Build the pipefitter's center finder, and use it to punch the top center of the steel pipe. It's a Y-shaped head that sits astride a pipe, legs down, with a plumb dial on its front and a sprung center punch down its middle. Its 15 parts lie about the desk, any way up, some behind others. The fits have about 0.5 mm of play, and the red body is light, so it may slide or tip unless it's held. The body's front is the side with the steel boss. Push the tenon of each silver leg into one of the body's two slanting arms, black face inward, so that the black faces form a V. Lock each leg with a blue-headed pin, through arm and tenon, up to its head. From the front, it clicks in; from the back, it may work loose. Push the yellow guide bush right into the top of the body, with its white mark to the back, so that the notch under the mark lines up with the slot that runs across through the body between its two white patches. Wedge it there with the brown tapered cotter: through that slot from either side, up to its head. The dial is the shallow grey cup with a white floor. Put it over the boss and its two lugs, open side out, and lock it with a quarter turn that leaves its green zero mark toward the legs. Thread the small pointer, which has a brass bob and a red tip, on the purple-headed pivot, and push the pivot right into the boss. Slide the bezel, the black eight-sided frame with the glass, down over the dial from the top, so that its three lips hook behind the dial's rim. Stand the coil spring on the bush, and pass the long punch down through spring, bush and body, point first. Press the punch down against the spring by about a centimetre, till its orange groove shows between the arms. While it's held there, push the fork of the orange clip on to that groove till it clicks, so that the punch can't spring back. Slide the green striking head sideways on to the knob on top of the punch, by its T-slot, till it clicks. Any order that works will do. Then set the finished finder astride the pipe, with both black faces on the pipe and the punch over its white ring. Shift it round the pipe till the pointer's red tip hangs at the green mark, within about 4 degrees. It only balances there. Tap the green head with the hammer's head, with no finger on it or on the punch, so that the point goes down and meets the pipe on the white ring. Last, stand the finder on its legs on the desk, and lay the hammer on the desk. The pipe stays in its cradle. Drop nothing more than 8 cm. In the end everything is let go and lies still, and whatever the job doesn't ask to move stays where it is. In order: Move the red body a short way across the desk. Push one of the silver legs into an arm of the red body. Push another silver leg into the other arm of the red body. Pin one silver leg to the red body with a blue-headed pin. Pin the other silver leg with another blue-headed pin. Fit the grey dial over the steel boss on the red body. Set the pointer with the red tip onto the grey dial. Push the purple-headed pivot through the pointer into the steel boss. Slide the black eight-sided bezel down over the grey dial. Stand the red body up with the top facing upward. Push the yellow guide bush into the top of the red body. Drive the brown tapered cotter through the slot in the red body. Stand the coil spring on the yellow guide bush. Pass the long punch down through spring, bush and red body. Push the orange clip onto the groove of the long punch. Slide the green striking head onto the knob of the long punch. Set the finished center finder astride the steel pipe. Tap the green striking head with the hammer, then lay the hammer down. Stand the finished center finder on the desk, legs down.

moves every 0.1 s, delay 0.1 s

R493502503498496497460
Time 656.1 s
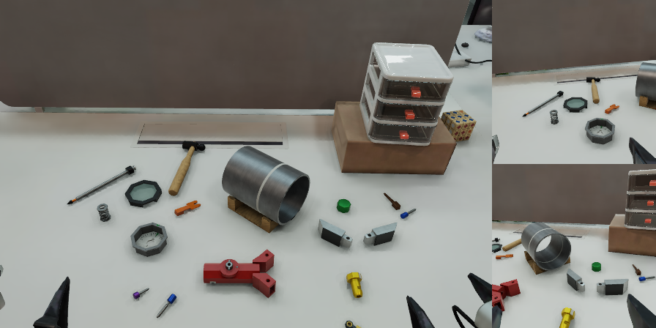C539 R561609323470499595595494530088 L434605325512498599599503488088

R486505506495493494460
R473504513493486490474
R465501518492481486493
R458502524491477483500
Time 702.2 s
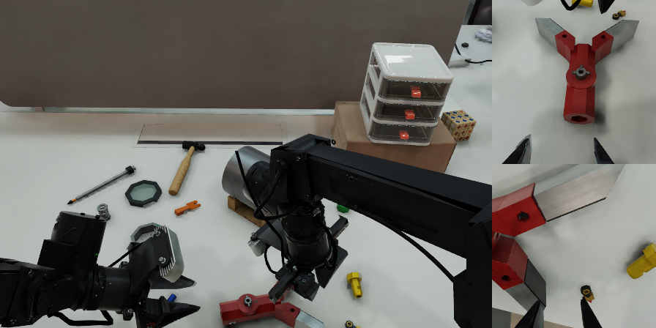C539 R529637341523597499575483565027 L480632335579554529534501406042

R533502541530534500500 L478469501494479505500
R534502542531534500500 L483476499495484503500
R536501542531535500496 L490489498496491502500
R536499542532535499500 L497496498498497500500
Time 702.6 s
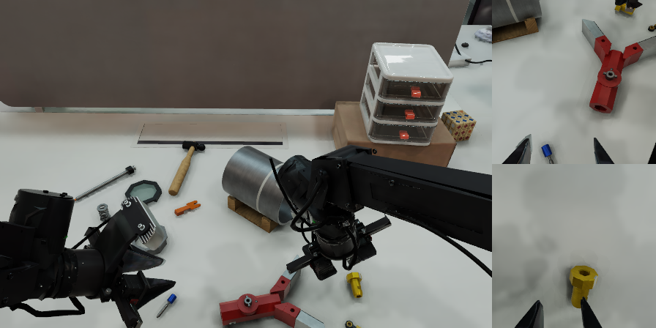C539 R542639354528593522592467520027 L472620336567560544555500417042

R536499541532535499500
R537499540532535499500
R538501540531535499500
R539501538531535499500
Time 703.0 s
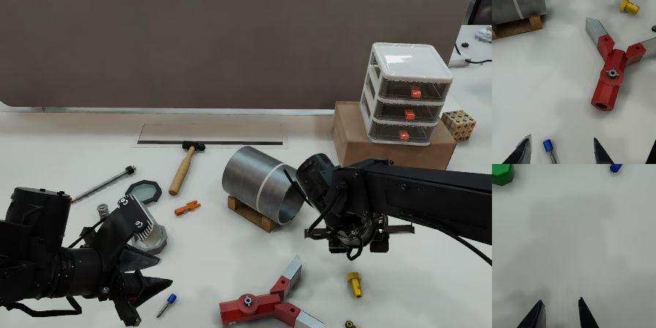C539 R554641368542581541589469467024 L471620336565561545557499418042

R539499537531535499500
R538497537532534499500
R532497529527528498500
R526496521522522498500
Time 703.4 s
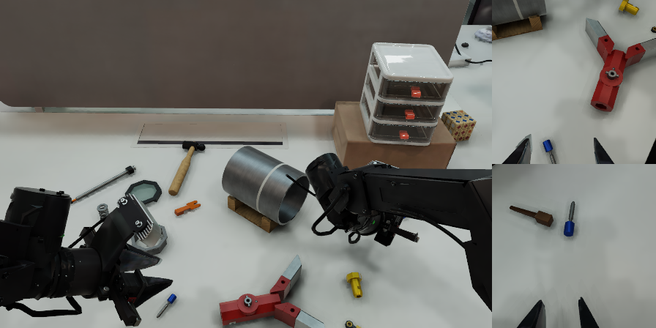C539 R567643382561565545567488426024 L471620336566561545557499418042

R513495511513512498500
R503495505507505498500
R500495502503501498500
R501496501502501498500
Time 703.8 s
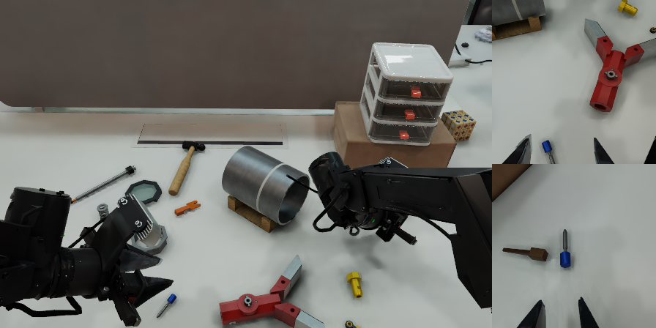C539 R571643386567560545556499417024 L471620336566561544557499418042

R503497501502501498500
R503497501502501498500
R503497501502501498500
R503496501
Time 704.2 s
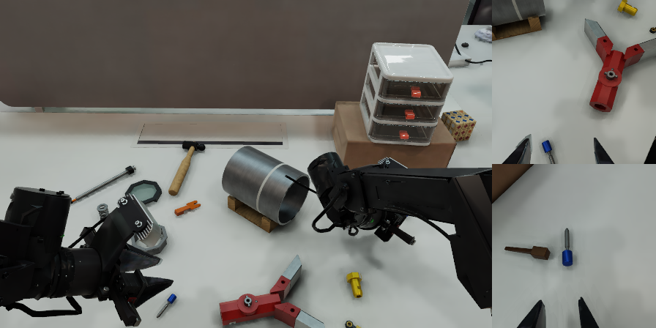C539 R571643386567559545556499417024 L471620336566561544557499418042

R503497501
R502498500
hold
hold
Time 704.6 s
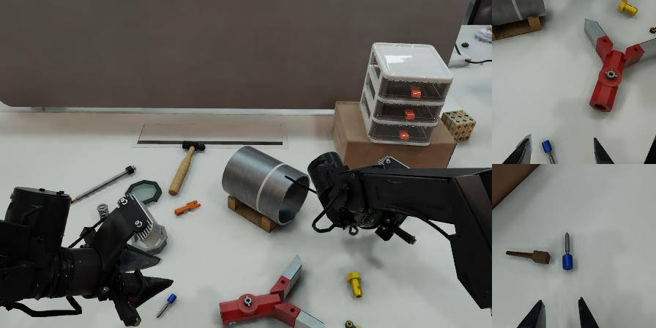C539 R571642386568558545556500417024 L471620336566561544557499418042

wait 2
R510505505500501500500
R520511510
R522515511
R518517511499500501500
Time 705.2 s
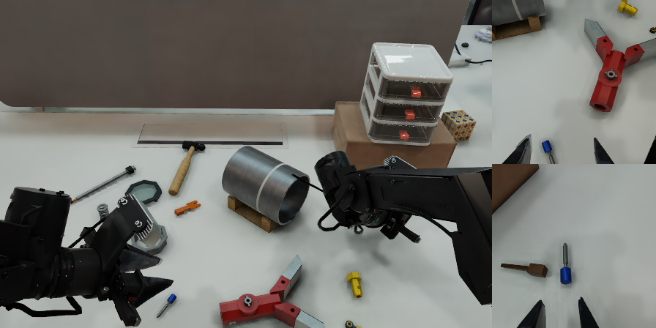C539 R576644388569557545554500416024 L471620336566561544557499418042

R510515510
R507514509
R505509508
R504507506
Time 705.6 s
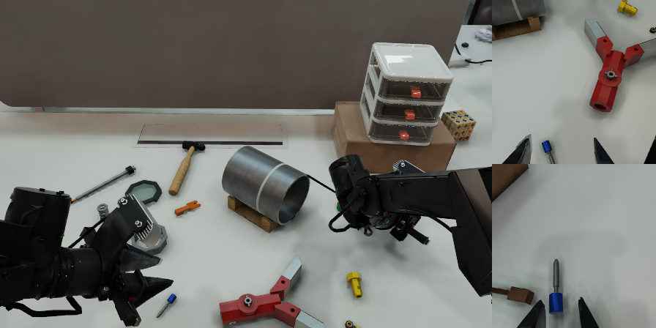C539 R581648391570557544554499416024 L471620336566561544557499418042

R502505504
R499504503
R495504502
R493504502
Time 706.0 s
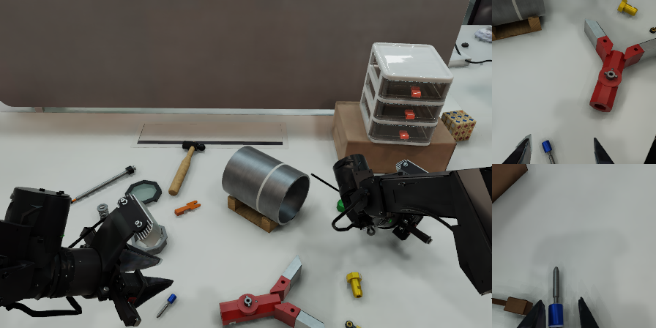C539 R583649392569557544554500416024 L471620336566561544557499418042

R494504501
R496504501
R497504501500499501476
R498504501500499501476
